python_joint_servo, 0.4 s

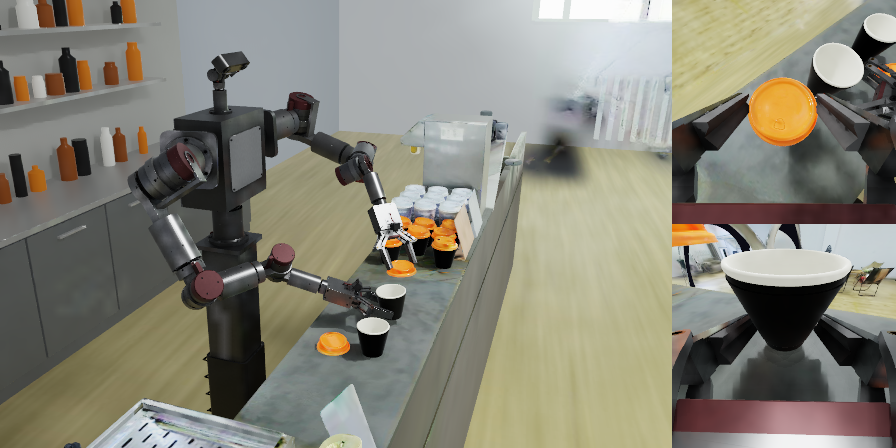R joints 124 -76 -134 -82 -19 44 59, 544 -130 42, 89 31 -34, 33 -94 0, 68. L joints 15 86 -7 -70 -46 56 -48, 545 -10 126, 48 -44 -76, -67 -74 0, 73. Camera 939 -1679 884, -32 88 -34, 94 34 0
right.servo_j([2.164, -1.323, -2.340, -1.436, -0.335, 0.764, 1.034])
right.gripper.move(0.068)
left.servo_j([0.256, 1.498, -0.129, -1.217, -0.802, 0.981, -0.844])
left.gripper.move(0.073)

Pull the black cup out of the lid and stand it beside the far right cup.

right.servo_j([2.124, -1.285, -2.331, -1.432, -0.362, 0.734, 1.079])
right.gripper.move(0.066)
left.servo_j([0.260, 1.493, -0.128, -1.218, -0.803, 0.980, -0.840])
left.gripper.move(0.067)
